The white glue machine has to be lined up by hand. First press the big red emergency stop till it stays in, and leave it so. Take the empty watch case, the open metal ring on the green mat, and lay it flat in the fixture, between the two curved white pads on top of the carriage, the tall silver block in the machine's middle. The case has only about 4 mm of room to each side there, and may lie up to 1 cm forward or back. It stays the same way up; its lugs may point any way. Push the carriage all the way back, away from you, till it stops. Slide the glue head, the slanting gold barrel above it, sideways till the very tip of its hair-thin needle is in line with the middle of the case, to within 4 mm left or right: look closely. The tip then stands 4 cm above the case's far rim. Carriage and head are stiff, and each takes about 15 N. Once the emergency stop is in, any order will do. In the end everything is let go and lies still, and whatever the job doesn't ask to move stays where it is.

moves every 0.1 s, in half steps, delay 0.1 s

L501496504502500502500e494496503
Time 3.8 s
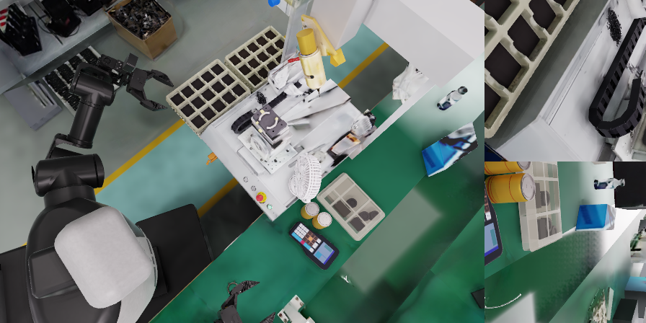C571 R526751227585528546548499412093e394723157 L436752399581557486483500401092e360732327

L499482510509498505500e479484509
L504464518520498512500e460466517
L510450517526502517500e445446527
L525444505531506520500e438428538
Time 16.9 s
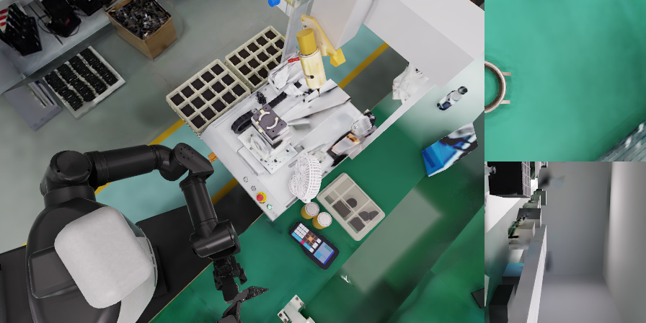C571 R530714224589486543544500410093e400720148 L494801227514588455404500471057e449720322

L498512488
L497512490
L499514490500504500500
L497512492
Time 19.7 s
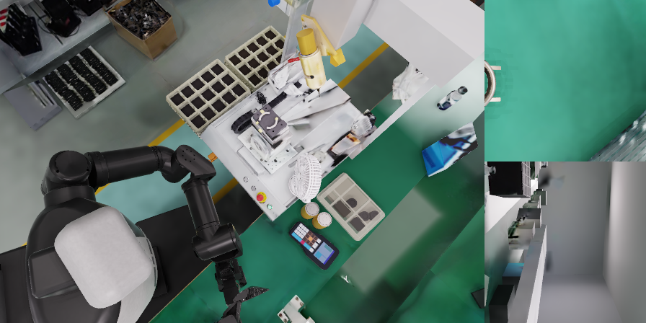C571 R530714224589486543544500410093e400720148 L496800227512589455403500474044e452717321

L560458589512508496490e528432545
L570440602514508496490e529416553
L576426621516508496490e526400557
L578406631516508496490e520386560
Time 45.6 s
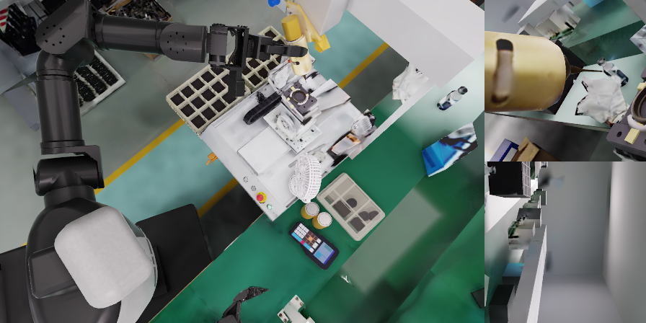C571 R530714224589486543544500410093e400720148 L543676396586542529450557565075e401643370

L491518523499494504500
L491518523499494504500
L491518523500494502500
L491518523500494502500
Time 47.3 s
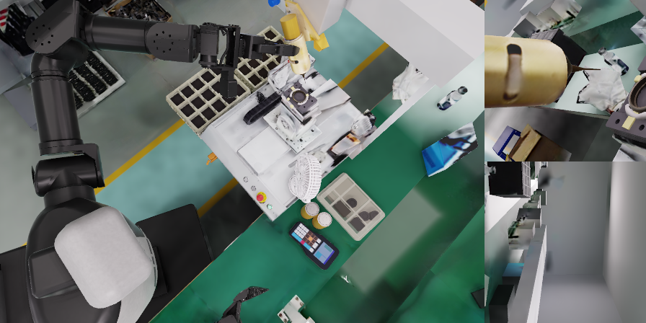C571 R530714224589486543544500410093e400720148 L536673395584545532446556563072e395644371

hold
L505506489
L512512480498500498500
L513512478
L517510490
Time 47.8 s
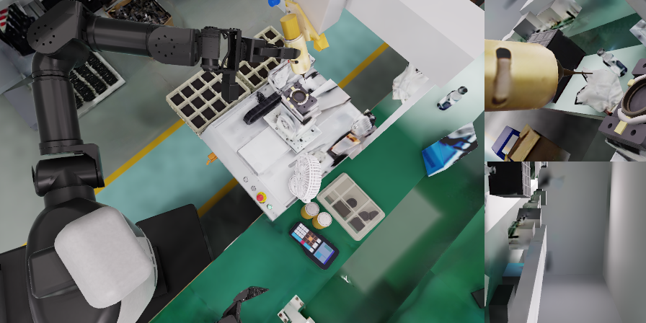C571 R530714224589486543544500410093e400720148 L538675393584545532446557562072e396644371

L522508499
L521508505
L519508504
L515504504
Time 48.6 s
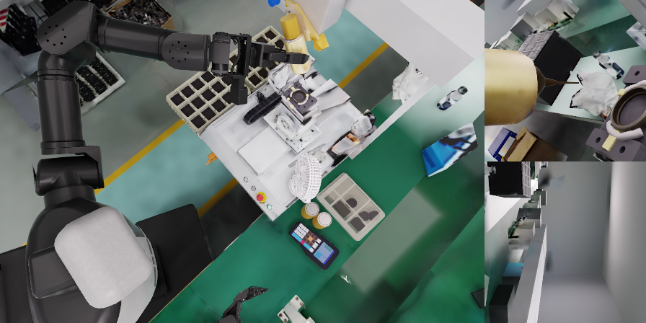C571 R530714224589486543544500410093e400720148 L544678392584545532446557562072e402642370

L509498495
L509496493
L505498495
L505496493
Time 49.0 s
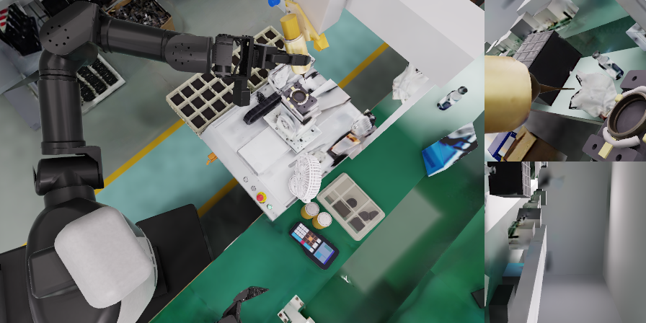C571 R530714224589486543544500410093e400720148 L545678391584545532446557562072e404641369

L509496491
L510496487
L510494487
L510492485
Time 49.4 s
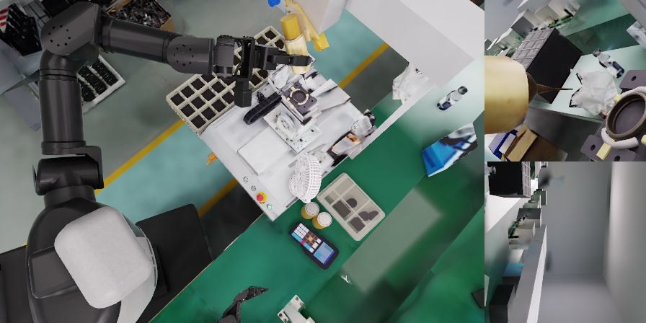C571 R530714224589486543544500410093e400720148 L546679391583545533445556562073e405641369

L512492480
L513492478
L515490476
L515488474
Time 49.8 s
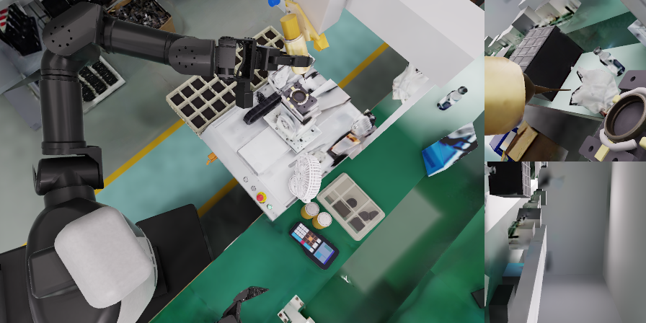C571 R530714224589486543544500410093e400720148 L546679391583545534444556561074e406641369

L514488472499506496500
L515488474499506496500
L513486474502506498500
L511486474502506498507
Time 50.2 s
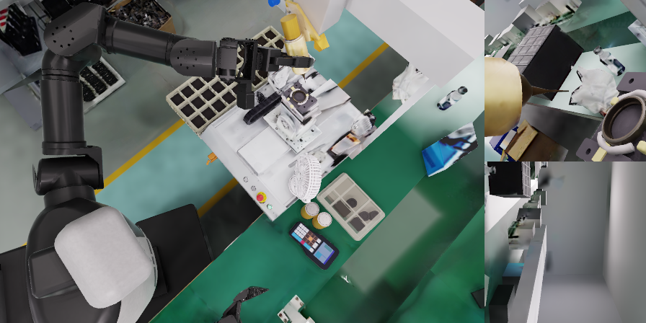C571 R530714224589486543544500410093e400720148 L547679391582546534444556560075e407640368

L511486474499506496500
L511486474499506496500
L511486474501506496500
L511486474501508496500
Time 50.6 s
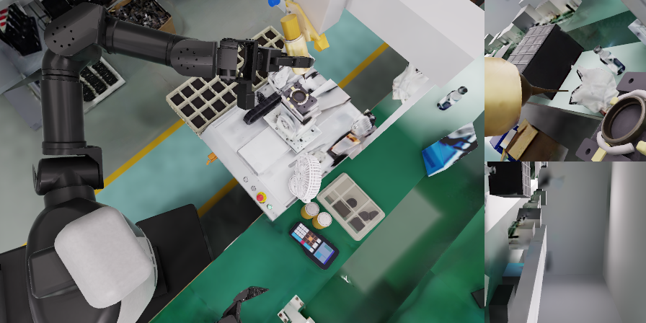C571 R530714224589486543544500410093e400720148 L547679391582546534444556560075e407640368

L511486474500508498500
L511486476500506498500
L511484476499506496500
L511484476501506496500
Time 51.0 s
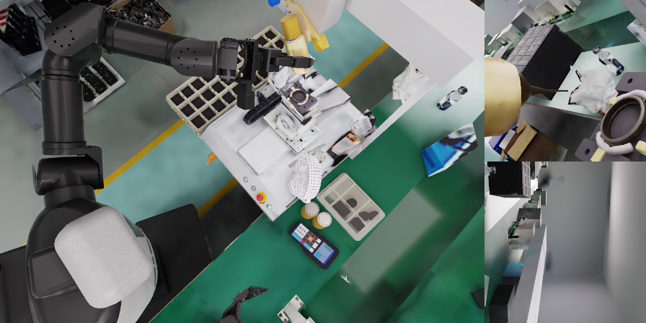C571 R530714224589486543544500410093e400720148 L547680390582546534444556561075e407640368

L511484476501506496500
L509486477501506496500
L513486474499506496500
L514484470499506496500
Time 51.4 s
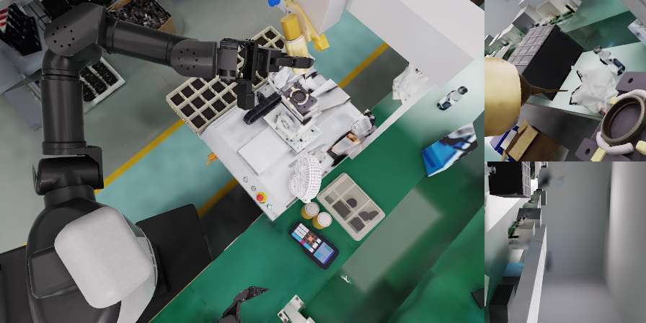C571 R530714224589486543544500410093e400720148 L547680390582545534444556561075e407640368

L516484470502506498500
L514484470502508498500
L513484472499508496500
L513484472499508496500
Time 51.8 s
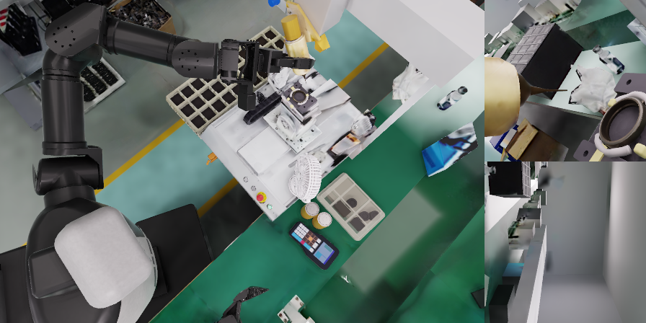C571 R530714224589486543544500410093e400720148 L547680390582546534443556561075e408640368

L513484472499506496500
L513484472499506496500
L513484472501508496500
L513484472501508496500
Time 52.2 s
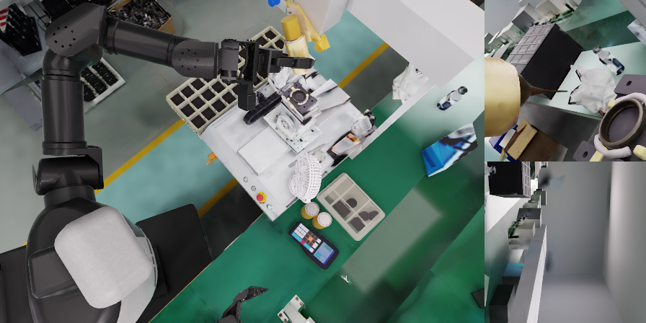C571 R530714224589486543544500410093e400720148 L547680390582546534443556560075e408640368

L513484472501508496500
L513484472501508496500
L513484472499508496500
L513484474499506496500
L511484474501506496500
L511484474501506496500
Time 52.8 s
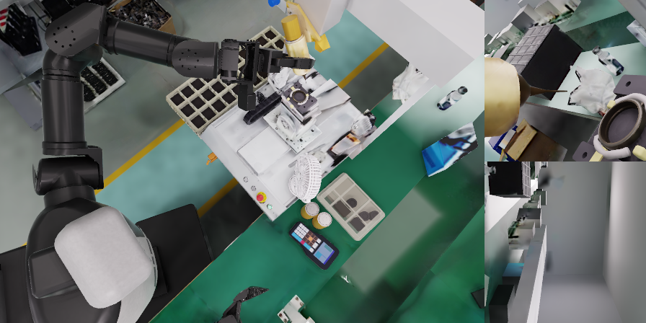C571 R530714224589486543544500410093e400720148 L548680390582546534444556560075e408640368

L511484474501508496500
L511484474499508496500
L511484474499506496500
L511484474499506496500
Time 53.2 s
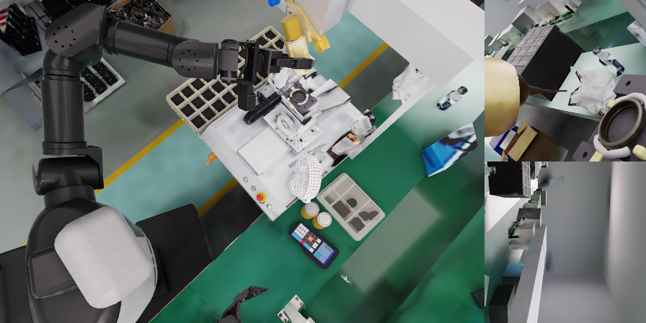C571 R530714224589486543544500410093e400720148 L548680390582546534444556561075e408640368

L511484474502506498500
L513484472502506498500
L514484470501506496500
L514484470499508496500
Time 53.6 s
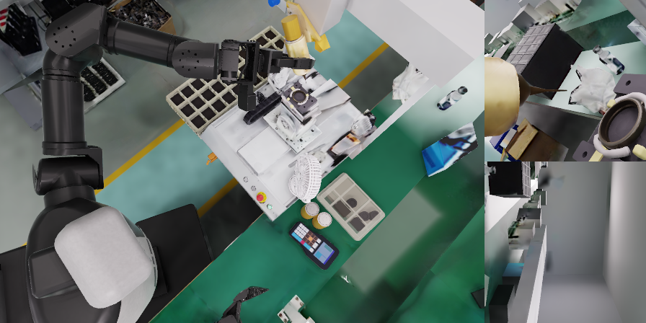C571 R530714224589486543544500410093e400720148 L548680390582546535443556560075e408640368

L513484472499508496500
L506484481499508496500
L497484490501508496500
L490484499501506496500
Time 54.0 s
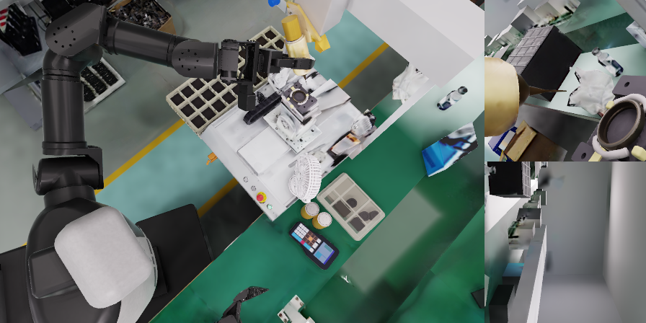C571 R530714224589486543544500410093e400720148 L548680390582546534444556561075e408640368

L491484505
L487484512
L482488514
L480494515
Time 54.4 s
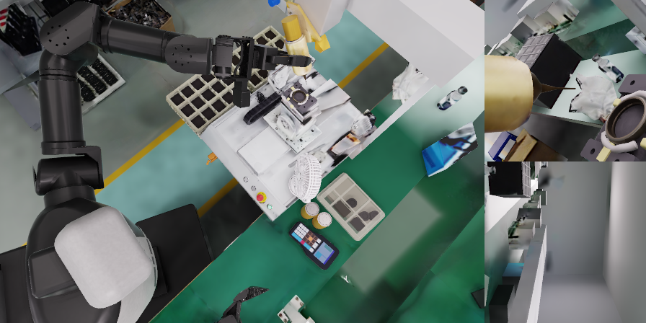C571 R530714224589486543544500410093e400720148 L545678390584544531447557563072e404641369

L478494505
L475490495
L475486491
L477486491
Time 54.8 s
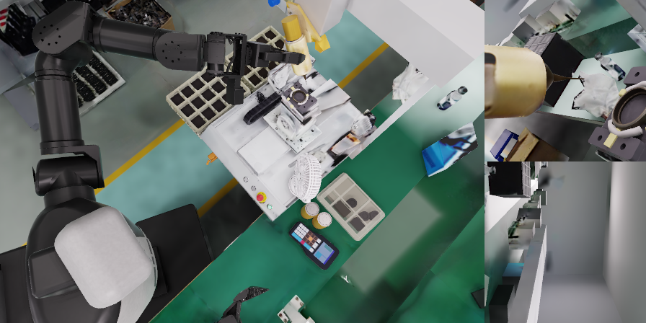C571 R530714224589486543544500410093e400720148 L540676391584544532447557563072e399643370

L477486491
L477486491
L483490494
L485492494
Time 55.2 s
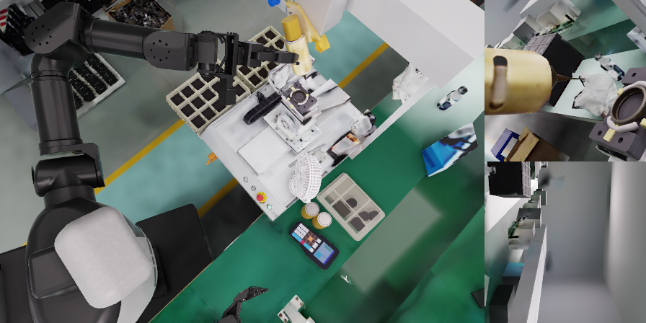C571 R530714224589486543544500410093e400720148 L536673389584544531447557563072e394646371

L483492494
L483490494
L485490494
L487494496
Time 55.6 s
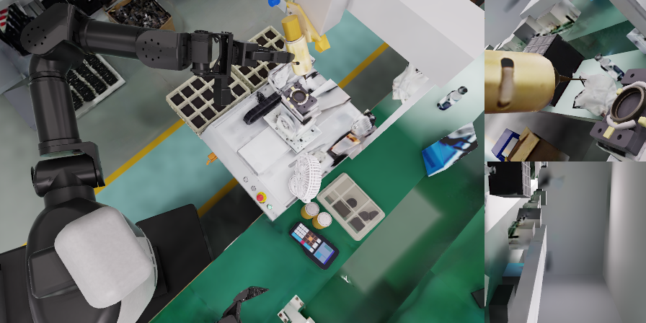C571 R530714224589486543544500410093e400720148 L532671388584544532447557563072e391647372

L489494495
L490494497
L489494495
L490496497
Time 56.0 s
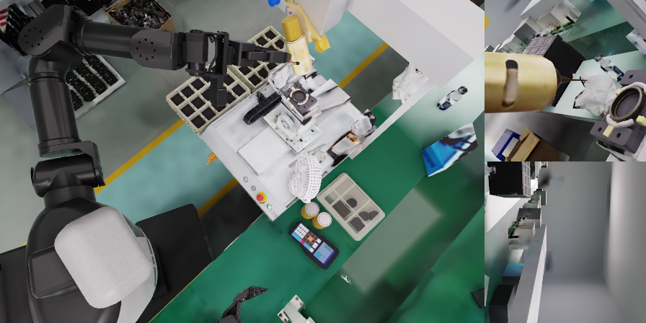C571 R530714224589486543544500410093e400720148 L530670387584544531447557563072e389649372

L492496497
L494496497
L494496497
L492496497
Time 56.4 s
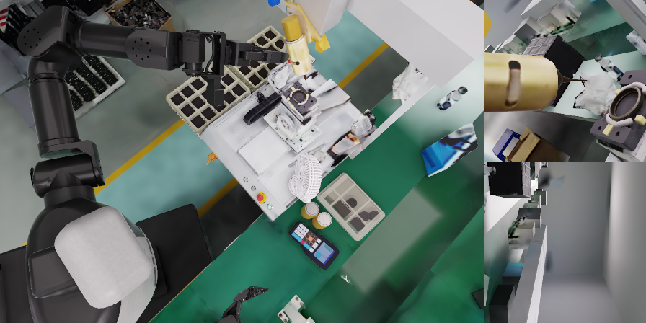C571 R530714224589486543544500410093e400720148 L529669387584544531447557563072e388650372

L492496497
L492496497
L492496497
L492496499
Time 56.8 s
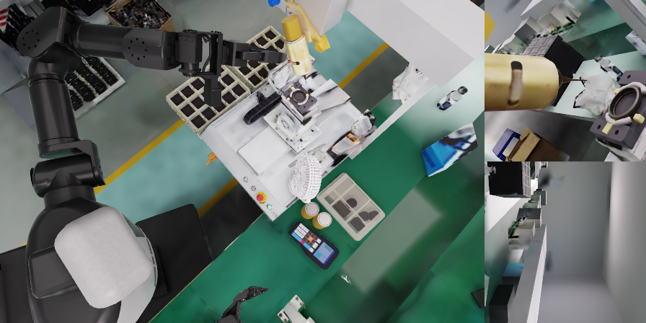C571 R530714224589486543544500410093e400720148 L527668386584544531447557563072e386652373

L494496499
L494496499
L496498499
hold
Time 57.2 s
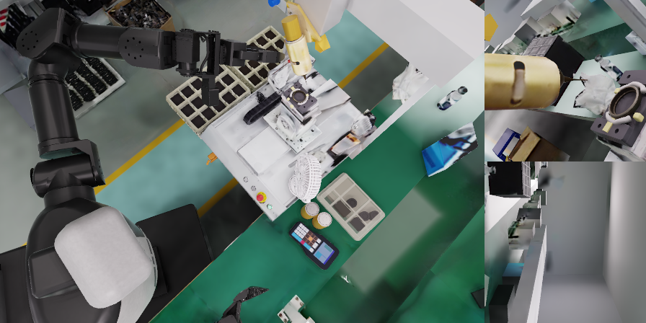C571 R530714224589486543544500410093e400720148 L525668386584544531447557563072e385653373

hold
hold
hold
hold
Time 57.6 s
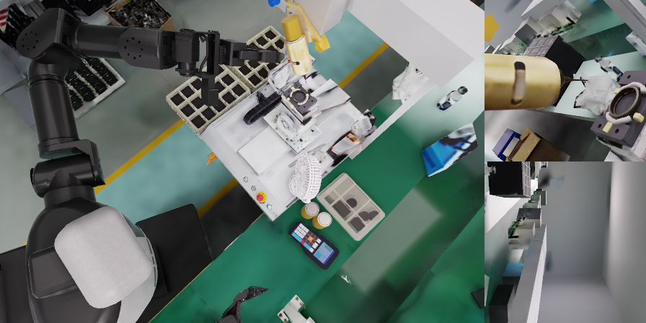C571 R530714224589486543544500410093e400720148 L525668386584544531447557563072e385653373

hold
hold
hold
hold
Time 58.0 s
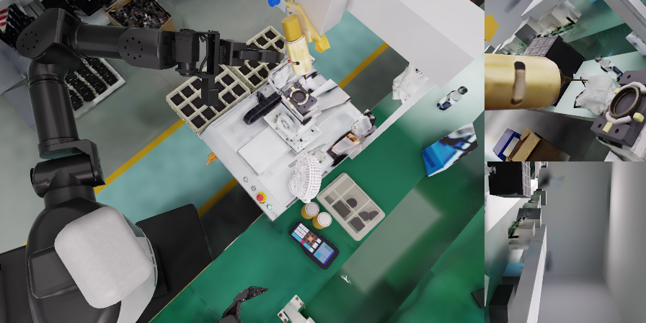C571 R530714224589486543544500410093e400720148 L525668386584544531447557563072e385653373

hold
hold
hold
hold
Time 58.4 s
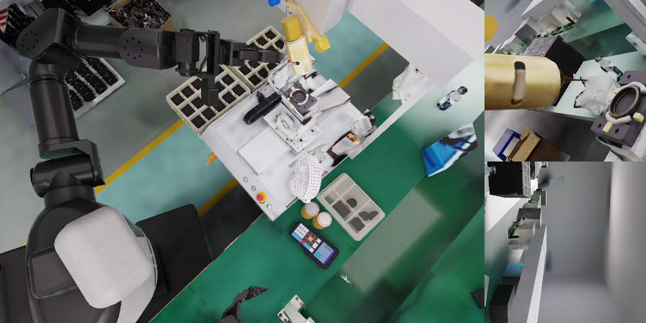C571 R530714224589486543544500410093e400720148 L525668386584544531447557563072e385653373

done
